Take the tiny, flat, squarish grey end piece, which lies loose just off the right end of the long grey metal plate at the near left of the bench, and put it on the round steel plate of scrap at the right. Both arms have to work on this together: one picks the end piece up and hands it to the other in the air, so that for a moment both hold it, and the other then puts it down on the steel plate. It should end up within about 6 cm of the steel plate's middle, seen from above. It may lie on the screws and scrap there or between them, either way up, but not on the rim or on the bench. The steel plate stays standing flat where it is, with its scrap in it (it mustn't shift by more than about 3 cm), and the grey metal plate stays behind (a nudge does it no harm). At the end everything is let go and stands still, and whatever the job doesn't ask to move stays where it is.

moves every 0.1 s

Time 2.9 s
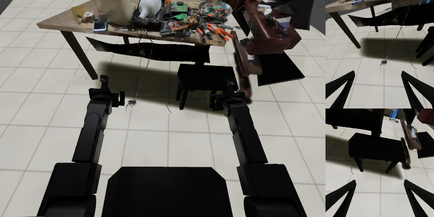C560 R573634346510557582599485498099e578606229 L437629349491552585599516500099e430606231

R496494500502497502486 L500496499499500499487 B500500498
R494488499504494504486 L500491497497499498486
R489471498508490506479 L499477495496498497479
R487459495510488507486 L499464494496498496487
R485454493510487506479 L499455495497498496480
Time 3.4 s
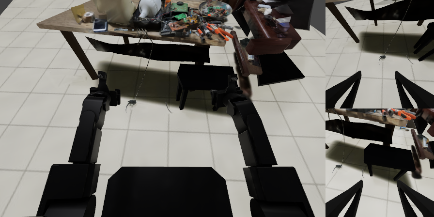C560 R564622346489548587599495516067e582605228 L437624344492562578599513500068e430606231

R483452493511487507486 L499454494497498496487
R484450495511488508480 L498451496498498496480
R484451494510488508487 L498451496498498496486
R484451495511487507481 L497452495498498496481
R484449497511487507487 L497453495498498496488
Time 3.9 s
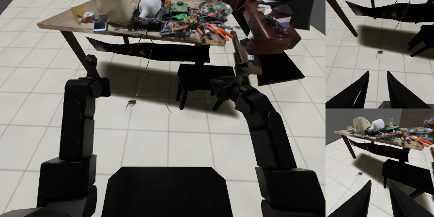C560 R552601343461532587592505539036e588603227 L438608340495571570600506502037e430605235

R485448499511488507494 L496455495497498497494
R484446501513488507500 L496456495497498497500
R489461501510490506500 L496465497499498498500
R495475501507493504500 L496475498500499498500
R500489501503497502500 L496488498e488495506
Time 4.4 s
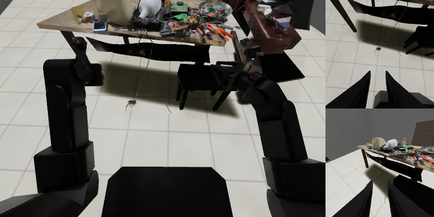C560 R544581342441512580581507558029e592600233 L438593337498578563600500504031e430604244

R502496502 L495492501e488496502
R502497502 L496494500
R502497502 L501495500
R502497502 L501495500
R502497501 L500495500
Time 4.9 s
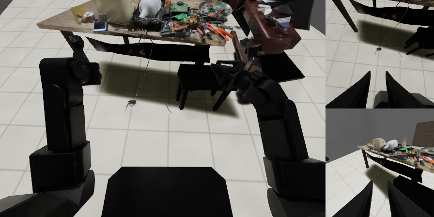C560 R544580342441511580580507559029e593600233 L437592337497577563600500505031e427603244

R501499501 L500496501
L499498500
hold
hold
B505500500
B510499500
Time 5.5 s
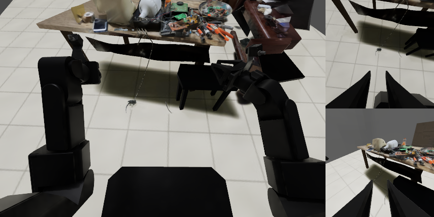C560 R545580342441511580580507559029e593600234 L437591338497577564600500505031e427602245

B515498500
B519498500
B520497500
B521497500
B520497500
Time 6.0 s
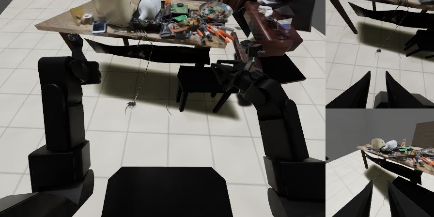C559 R545579346441511580580507559029e593598237 L437589341497577564600500505031e427601248

B520497500
B520497500
B520497500
B521497500
B521497500
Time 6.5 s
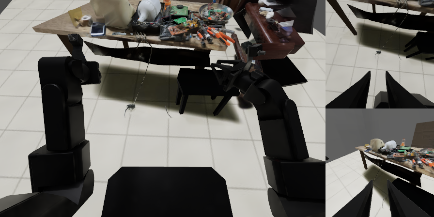C561 R544582341441511580581507558029e591602232 L436593337497577564600500504031e425604245

B521496500
B521496500
B520496500
B520497500
B520497500
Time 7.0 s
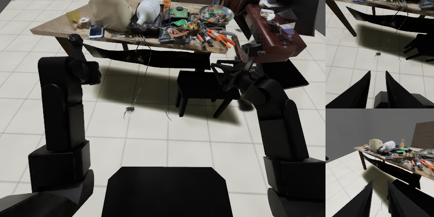C560 R545584344441511580581507559029e593604236 L437595340497577564600500504031e427607247

B520497500
B520497500
B521496500
B521496500
B521496500
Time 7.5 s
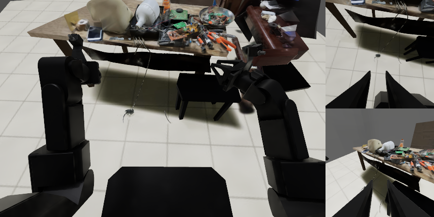C559 R547581345441511580580507559029e596601237 L440592341497577564600500505031e429604248

B521497500
B520497500
B520497500
B520497500
B520497500
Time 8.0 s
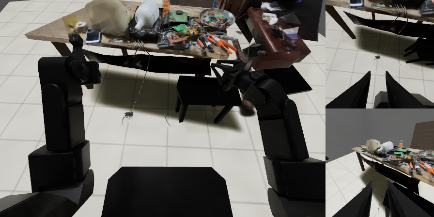C560 R542582345441511580581507559029e591602236 L435593340497577564600500504031e425604248

B520497500
B520496500
B521496500
B521496500
B521497500
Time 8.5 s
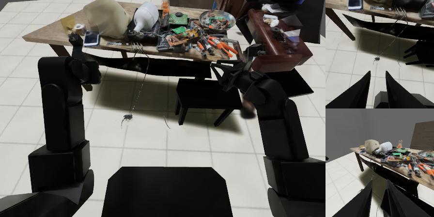C560 R547580343441511580580507559029e595600235 L439591339497577564600500505031e429602246

B521497500
B520497500
B520497500
B520496500
B520496500
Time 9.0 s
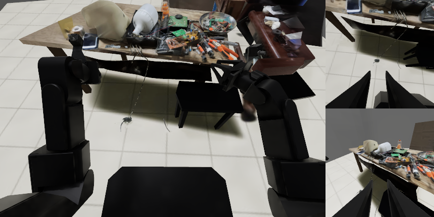C560 R544580343441511580580507559029e592600235 L436591339497577564600500505031e426602246

B520496500
B521497500
B521497500
B521497500
B520497500
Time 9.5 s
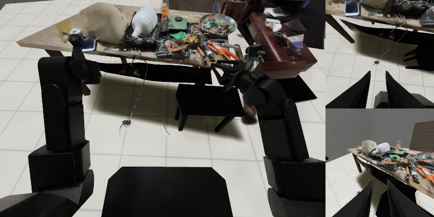C560 R547583346441511580581507559029e595603237 L439594342497577564600500504031e429606249

B520497500
B520497500
B520497500
B520496500
B521496500
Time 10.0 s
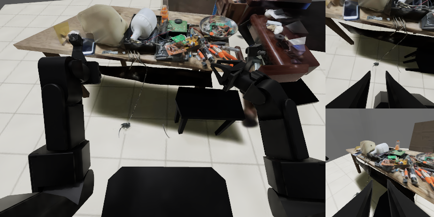C560 R546580345440511579580507560029e595600237 L438591339496577564600500506031e429603247

B521496500
B521497500
B521497500
B520497500
B520497500
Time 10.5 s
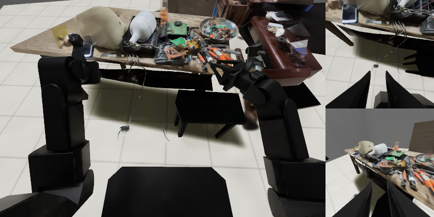C560 R547579344440511579580507559029e596598236 L439589339497577564600500505031e430601246

B520496500
B520496500
B520496500
B520497500
B521497500
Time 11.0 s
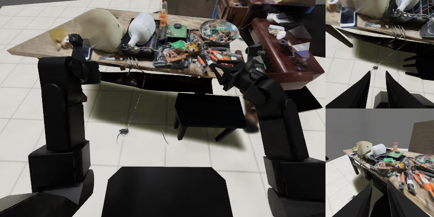C560 R546580342441511580581507559029e594600234 L439591338497577564600500504031e428603245

B521497500
B521497500
B521497500
B520497500
B520496500
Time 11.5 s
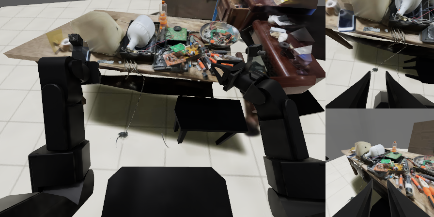C560 R544580344441511580580507559029e593600236 L437591340497577564600500505031e427603247

B520496500
B520496500
B520497500
B520497500
B521497500
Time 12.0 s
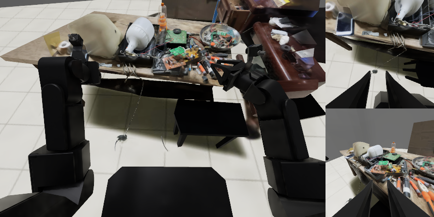C560 R545581340440511579580507559029e594601232 L438592335497577564600500505031e428604243

B521497500
B521497500
B521496500
B520496500
B520496500
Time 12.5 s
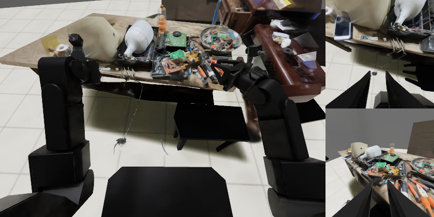C560 R544579344441511580581507559029e592599235 L437590340497577564600500504031e426602247

B520497500
B520497500
B520497500
B520497500
B521497500
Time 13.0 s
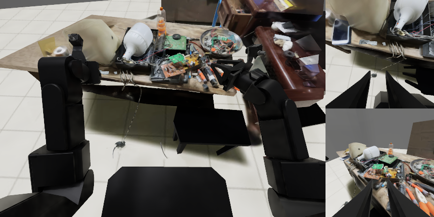C560 R542576344440511580580507559029e590596236 L434587339497577564600500505031e424599247

B521497500
B521496500
B521496500
B520496500
B520497500
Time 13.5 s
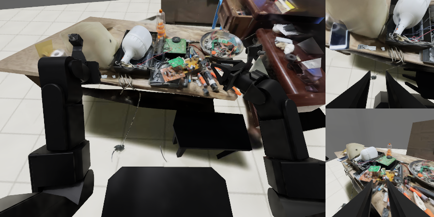C560 R544575346441511580580507559029e592595238 L436586342497577564600500505031e426598249

B520497500
B520497500
B520497500
B521496500
B521496500
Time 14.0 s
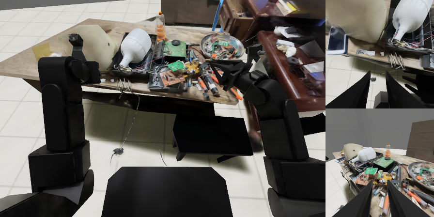C560 R547583343440511580580507559029e596603235 L439594339497577564600500505031e430606246

B521496500
B521497500
B520497500
B520497500
B520497500
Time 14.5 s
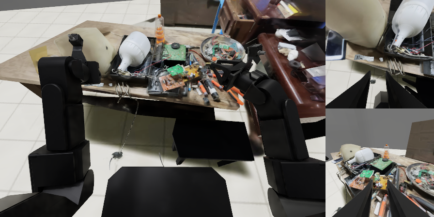C560 R545582344440511579580507559029e594601236 L438592339497577564600500505031e428604246

B515497500
B510498500
B506498500
hold
hold
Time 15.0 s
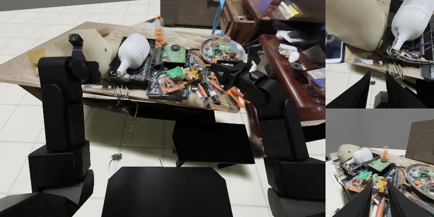C560 R543581343441511580580507559029e592600235 L436591339497577564600500505031e426603246

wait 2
L501508504498498500490
L503515508496496500490
L506527512494496499495
L511533515493496497500
L510534512492496498500
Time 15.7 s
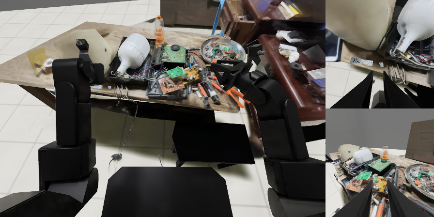C560 R543581343441511580580507559029e592600235 L436599343492580559599501512021e428603248

L509528511494498498500e505500508
L507520508496499498500e501499506
L504517506496499500500
L501514506497498500500
L503513505497499499500
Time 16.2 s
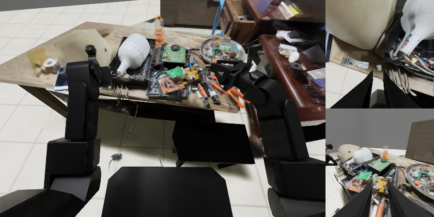C560 R543581343441511580580507559029e592600235 L437607346491583555599501515021e430603250

L503513504497499499500
L504512504
L505512504498499499500
L506511504497499499500
L507510504
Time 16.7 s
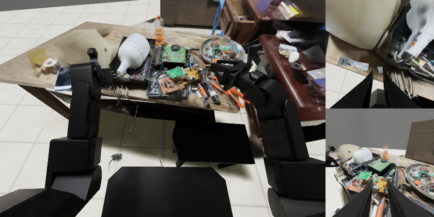C560 R543581343441511580580507559029e592600235 L436610347490584553599501517021e430603250

L506506504
L506505502
L506504502
L506504502
L505503501
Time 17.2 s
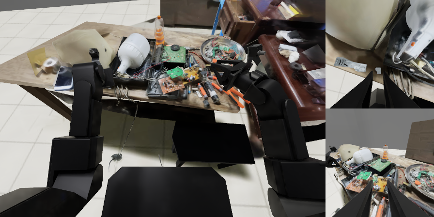C560 R543581343441511580580507559029e592600235 L437611347491585552599500516021e431603251

L503502500
hold
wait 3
L499504502
L497507503
L497508503
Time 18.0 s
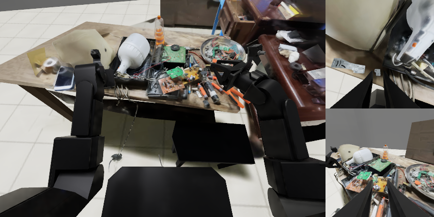C560 R543581343441511580580507559029e592600235 L438613348491585552599501517021e432603251

L496507502500499500500
L496507502
L497508500
L498507499499499500500
L498505498
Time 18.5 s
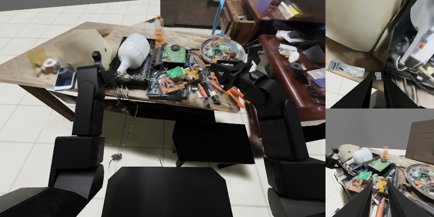C560 R543581343441511580580507559029e592600235 L437616349490585552599501517021e432603251

L499504498
L499503498
L499502498
L499502498
L499502498
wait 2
L498501498
L497502497
L498505497
L498508497
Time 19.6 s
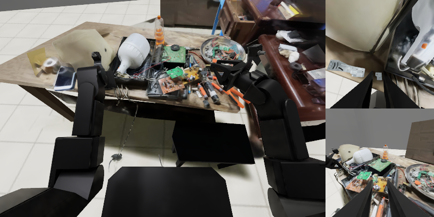C560 R543581343441511580580507559029e592600235 L437616349490584553598501517021e432603251

L498509497
L498507498
L499505498
L499503498
L499502498
L499503498
L499502498
L499502498
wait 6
L499502499
L499503499
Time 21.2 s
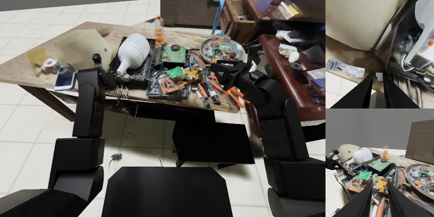C560 R543581343441511580580507559029e592600235 L436618349490584553598501518021e432604250

L499503499
L500503499
L500503499
L500503500
L500503499
L500503499
L500503499
L500503499
L500503499
L499503499
L500503499
L499503499
L500503499
L499503499499499500495
L499503499499500500495
L500503500500500500490
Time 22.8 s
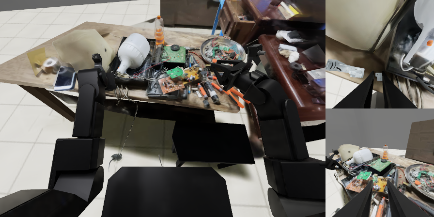C560 R543581343441511580580507559029e592600235 L436618349490584553598501517016e432604250

L499503500499499500491
L499503499499499500493
L500503499499500500494
L500503499499500500495
L500503499499500500495
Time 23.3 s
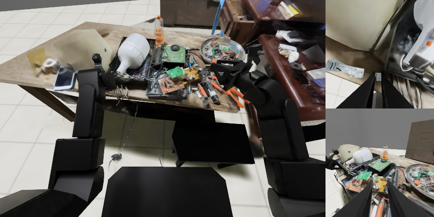C560 R543581343441511580580507559029e592600235 L436618349490584553598501518013e432604250

L500503499499500500505
L499503499
L500503499
L500503499
L500503499
L500503499
L500503499
L500503499
L500503499
L500503500
L500503500
L500503499
L500503499
R497499500502498502500 L500500499
R494498500503495503500 L500497499
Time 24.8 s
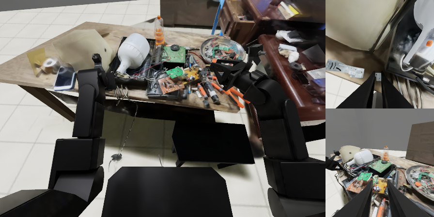C560 R543580343439508579579507561029e592600236 L436618349490584553598501518013e432604250

R488499501504492504500 L501488498499500497500
R482497502506491505500 L503479499501501495500
R478497503505490506500 L505468502504503489500
R477498502505489506500 L508458504506504485500
R477497503505490506500 L504450507508502485500
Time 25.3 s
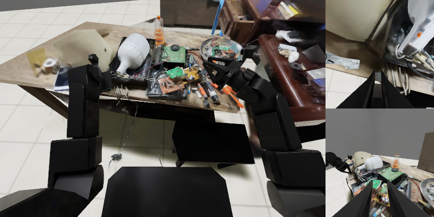C560 R534577343426494567567505574029e592599241 L440614344509588546597482515013e431604250

R476497503505490506500 L508447510510503484500e487492514
R474497502506489506500 L510448511510503485500e485491515
R474498503505490506500 L508453506508504487500
R475498503505490506500 L513453507508504485500
R474497502505489506500 L512454507508503486500e477488512
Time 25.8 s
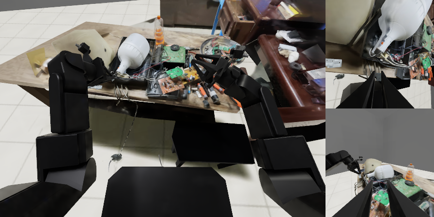C560 R523574343416477549550502586029e589598250 L447599345542577548585448510013e426601253

R475497504505490506500 L514455506508504487500
R475497504506490506500 L517458505508505487500
R474497502505489506500 L522458505508505483500e498495511
R474497503505490505500 L522459505508503483500e500496511
R475496503505490506500 L522461504508503485500
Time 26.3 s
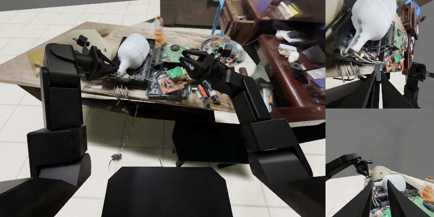C560 R512571343412463529534495594029e583596262 L456588346566559547566425503013e423599256

R474495502505489506500 L523461504508504484500
R474495503505489505500 L527460505508504482500e508498511
R475493503505489506500 L527462505507504482500e503497510
R475493503504492505500 L522468502506504487500
R474494503503494503500 L523468503506503485500
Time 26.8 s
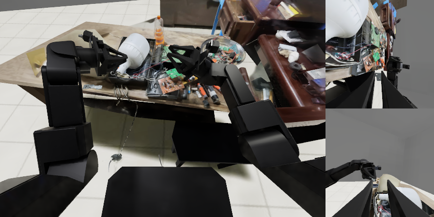C560 R501567344412453510518487597029e577591274 L468576346583533544539408496013e428600258

R474493501501496501500 L528466504506504482500e514501509
R476492501 L527469503506504483500e507499508
R484491499 L514481503504502493500
R487492499 L512482502503502493500
R488492500 L515479502504502492500e500498506
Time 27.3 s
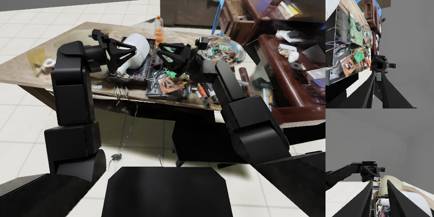C560 R494566344412454509516488598029e572591276 L476570346590513541517402493013e433601259

R488490500 L516479503505502492500e498497506
R489490499 L511485501504502496500
R491492499 L506486502503501496500
R493494499 L506486501504501497500
R493493499 L508485501504501496500e495497505
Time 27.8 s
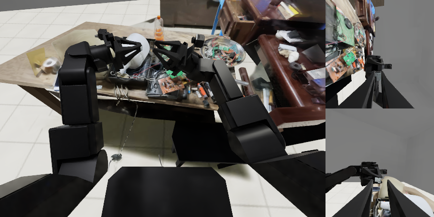C560 R491564344412453509516488598029e570590277 L481566347592502539506401491013e434601259

R492493499 L508484501503501495500e495497505
R491492499 L508489500503502498500
R492493498 L504487501504501498500
R495494498 L503488501503500499500
R496495498 L504488500503500499500
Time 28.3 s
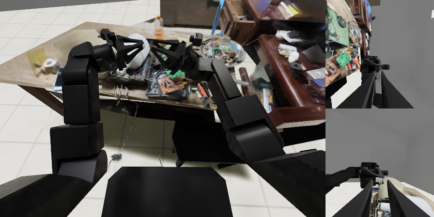C560 R490564345412453509516488598029e569590278 L483565347592496538500400491013e434601259

R496495499 L504487499504501499500
R496496499 L504487500504501499500
R496495499 L504487501503500500500
R496496499 L503490500
R498498499 L502491499503500500500
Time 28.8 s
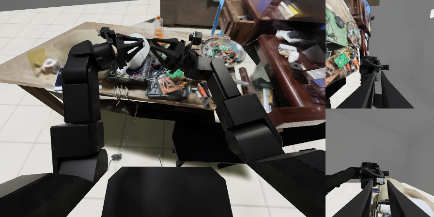C560 R489563345412453508516488598029e568590278 L483563348592495538499401490013e434601260

L502495499
L502496498
L501497499
L500498499
hold
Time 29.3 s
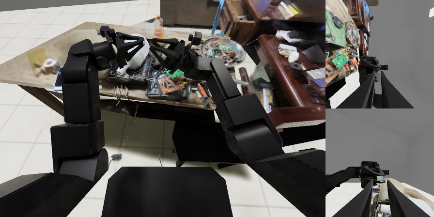C560 R489563345412453508516488598029e568590278 L483562347592494538499401488013e434600260

hold
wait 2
R496499500
R492497501
R493497500
R494497500
